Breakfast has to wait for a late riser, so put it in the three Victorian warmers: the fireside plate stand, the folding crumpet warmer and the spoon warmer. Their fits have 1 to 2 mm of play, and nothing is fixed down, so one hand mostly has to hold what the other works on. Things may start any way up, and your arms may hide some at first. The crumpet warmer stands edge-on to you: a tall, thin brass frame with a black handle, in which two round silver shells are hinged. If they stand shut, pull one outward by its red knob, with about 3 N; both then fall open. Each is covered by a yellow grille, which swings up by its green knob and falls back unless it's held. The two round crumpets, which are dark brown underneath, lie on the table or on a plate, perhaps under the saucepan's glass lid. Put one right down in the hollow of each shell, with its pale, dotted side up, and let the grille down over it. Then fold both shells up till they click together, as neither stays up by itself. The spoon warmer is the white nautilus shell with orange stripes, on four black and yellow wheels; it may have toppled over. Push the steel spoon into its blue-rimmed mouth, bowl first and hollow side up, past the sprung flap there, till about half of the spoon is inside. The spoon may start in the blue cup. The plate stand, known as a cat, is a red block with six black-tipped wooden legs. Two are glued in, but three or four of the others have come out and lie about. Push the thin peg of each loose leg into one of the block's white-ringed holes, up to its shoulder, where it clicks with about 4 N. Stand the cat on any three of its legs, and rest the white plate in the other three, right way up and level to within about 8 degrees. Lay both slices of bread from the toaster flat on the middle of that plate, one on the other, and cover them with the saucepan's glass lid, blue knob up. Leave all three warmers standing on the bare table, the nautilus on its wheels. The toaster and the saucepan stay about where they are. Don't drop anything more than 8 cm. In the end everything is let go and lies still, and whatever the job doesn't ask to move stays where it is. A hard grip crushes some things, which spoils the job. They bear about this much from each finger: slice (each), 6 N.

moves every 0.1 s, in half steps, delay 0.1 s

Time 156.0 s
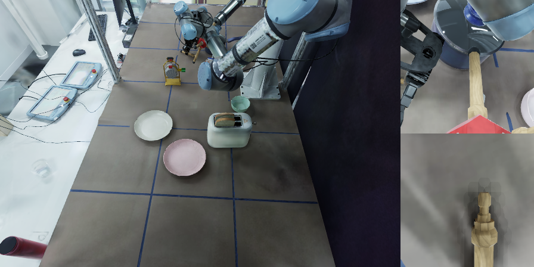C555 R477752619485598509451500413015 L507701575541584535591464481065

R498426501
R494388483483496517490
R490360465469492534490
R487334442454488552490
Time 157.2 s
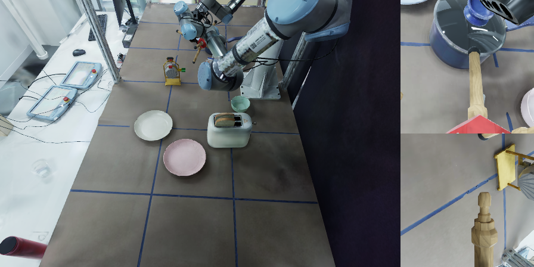C555 R472697597434558453488430430015 L507701575541584535591464481065

R538428443465492534490
R544470457480496518490
R548496465489498510490
R536506477495500504490
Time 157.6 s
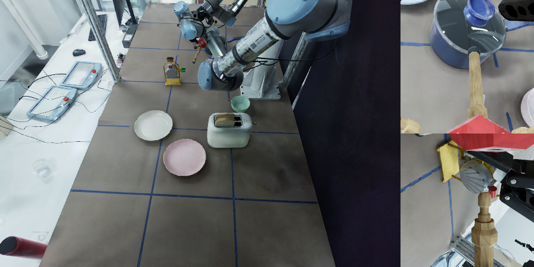C555 R477689590428542444500420440015 L507701575541584535591464481065

R526504484
R514504491
R506502495
R504500498
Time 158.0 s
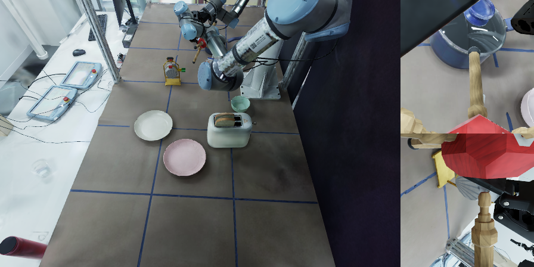C555 R479689588428540444501419441015 L507701575541584535591464481065

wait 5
R503502497
R506502495
R510504493
R513506490501500497490
R514506491
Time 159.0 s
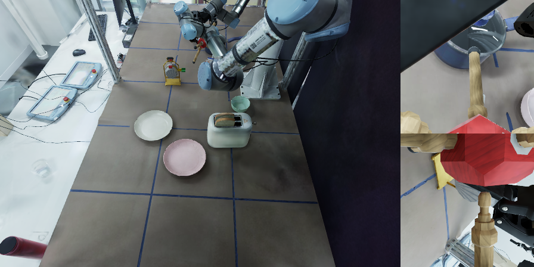C555 R481689588428540444501419441015 L507701575541584535591464481065

R514508491
R514508491
R515508491
R515508491
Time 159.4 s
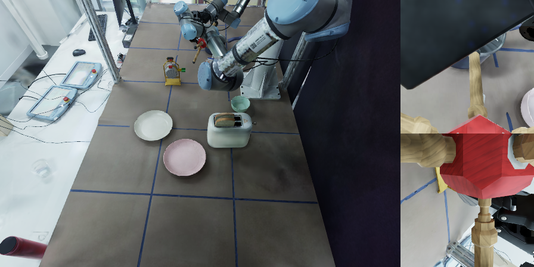C555 R482690586428541444500420441015 L507701575541584535591464481065

R515506491
R514506491
R513506494
R513508494
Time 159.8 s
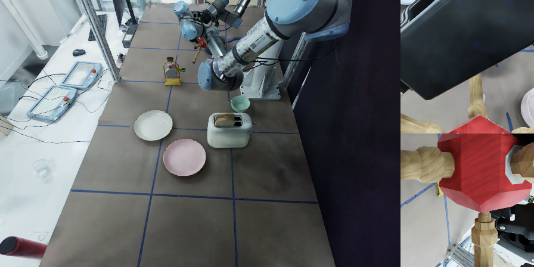C555 R484691585428541444500419441015 L507701575541584535591464481065

R513506494
R513506494
R513506494
R510506493
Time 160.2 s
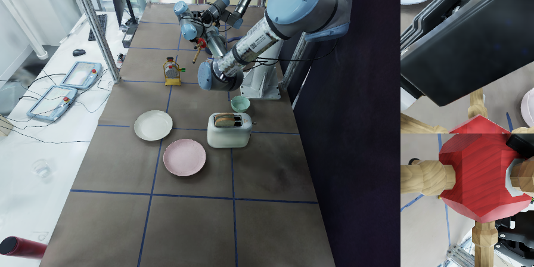C555 R486692585428541444500419441015 L507701575541584535591464481065

R507504497
R504502498
R504502498
hold
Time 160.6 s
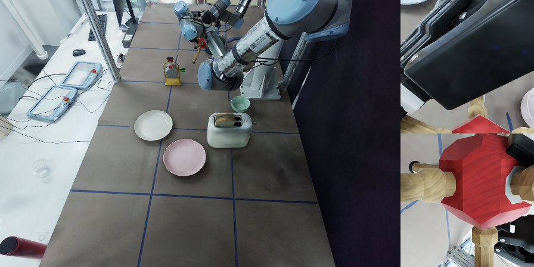C555 R486692584428541444500419441015 L507701575541584535591464481065

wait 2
R501502497
R501502497
R501502497
R501502497
R501502497
R501502497
R501502497500500500525
R502502499500500500525
R501502497500500500525
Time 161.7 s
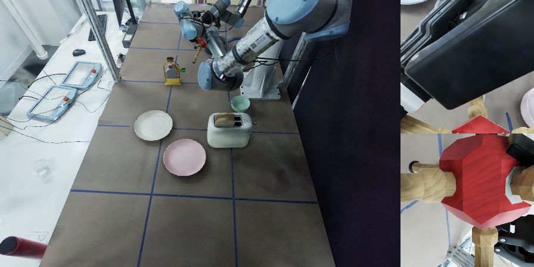C555 R486692584428541444500420441015 L507701575541584535591464481065

R501502497500500500525
R510496507500500500517
R520490515
R538480529
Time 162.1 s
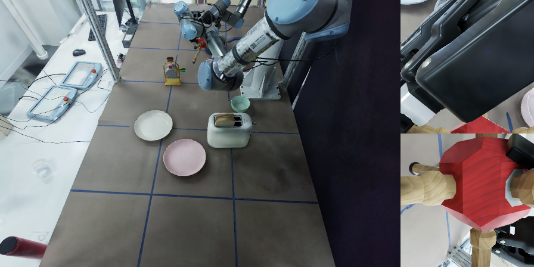C555 R487692584428541444500420441040 L507701575541584535591464481065

R552472542
R567476555522490501500 L499498498
R577484566545480501500 L500494496
R578498569571466500500 L499476483500502504490
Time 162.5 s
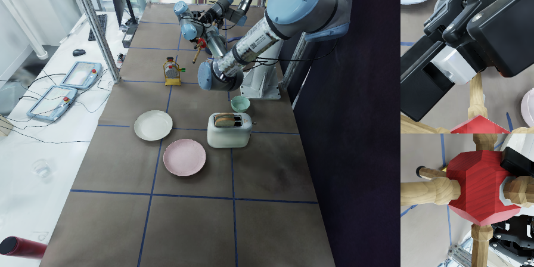C555 R493689590429543445501422437040 L507701575541584535591464481065

R577512570589456501500 L498460472499502507490
R575520571597444499500 L496434438497504512490
R571524573600438498500 L494414410497506517490
R571526573599430496500 L492408369496506520490
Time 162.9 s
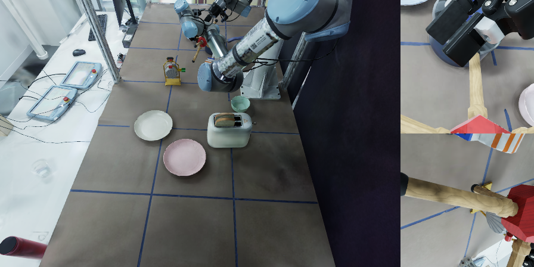C555 R503691598439562451516450415040 L507695571538586534592467480065

R571528573598426492500 L491410339495508522490
R573528572593420488500 L492428312496508524490
R574526574590416485500 L491446295494508525490
R574526574583410479500 L491472286496508524490
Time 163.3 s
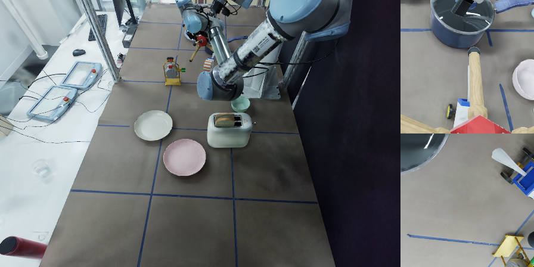C555 R511694606455582465543485411040 L506685552531590532594475477065

R573524572579406476500 L491494281495508522490
R573524572572404471500 L492522283495508522490
R572524570566402467500 L491544286495508522490
R569522567558404464500 L491572295495508522490
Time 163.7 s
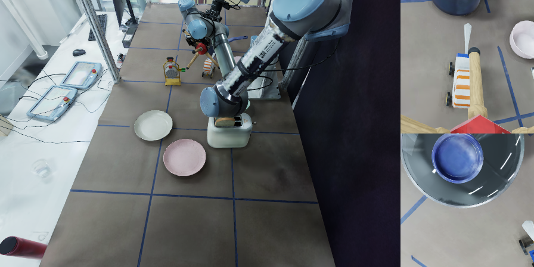C555 R520698614475595481574506433040 L505685526523593529595484475065

R567520564551406463500 L491594304495508522490
R556516554539420466500 L492620321495508522490
R545512545530434470500 L492640336494508520490
R530506530519456480500 L495656361494508520490
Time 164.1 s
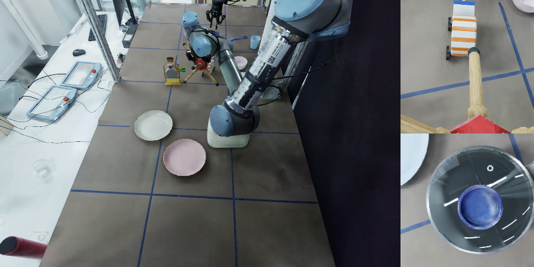C555 R527701622494600495594504466040 L503697503515595526596492472065

R517502518511474486500 L498668382493508519490
R510500511506486493500 L499656412496506515490
R504500505503494497500 L499642436496504511490
L502614462498502505490
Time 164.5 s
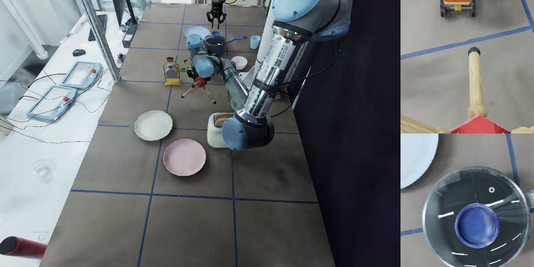C555 R530701624500600500597500477040 L502716490509597524595499469065

L502592477
L503570488
L502552495
L503540497
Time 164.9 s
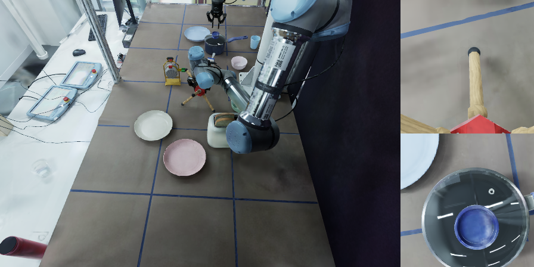C555 R530701624500600500597500478040 L502726487508597523595500469065

L502530499
L502522499
L503514501
L503510501
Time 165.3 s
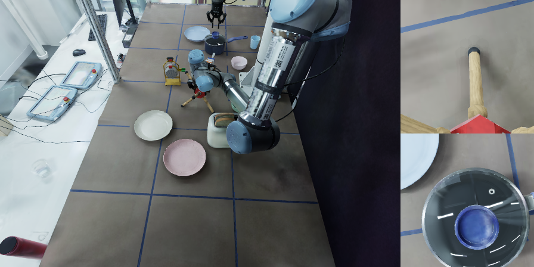C555 R530701624500600500597500478040 L502730487508597523595500469065

L503506501
L503504501
hold
hold
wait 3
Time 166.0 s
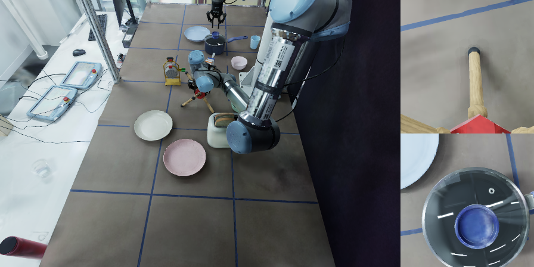C555 R530701624500600500597500477040 L503730487508597523595499469065

L500500500501500502522
L500500500501500502522
L500500500501502502522
L499500498498500501522
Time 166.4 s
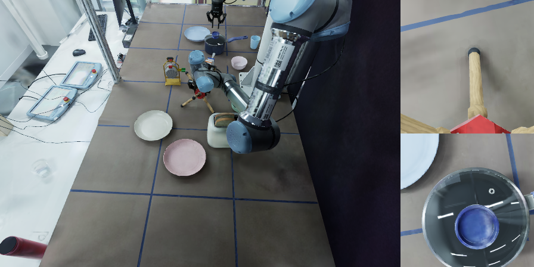C555 R530701624500600500597500477040 L503730487508597523595500469066

L499496498498500501521
L499492498
L497478495
L497466493
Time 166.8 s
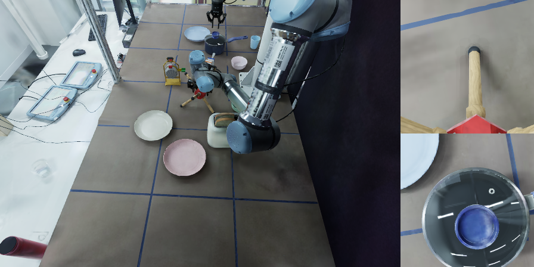C555 R530701624500600500597500477040 L503730487507597523595500469086

L494444487
L492424482
L491400476
L488380470
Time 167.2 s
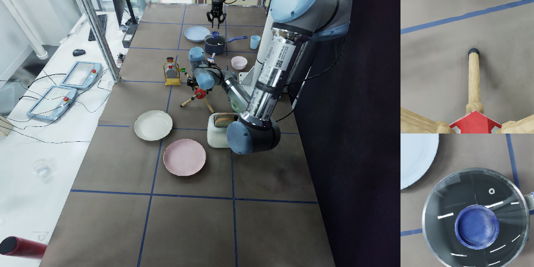C555 R530701624500600500597500477040 L502723485507597523595500469086

L489368467
L489362466
L490378469
L492396473
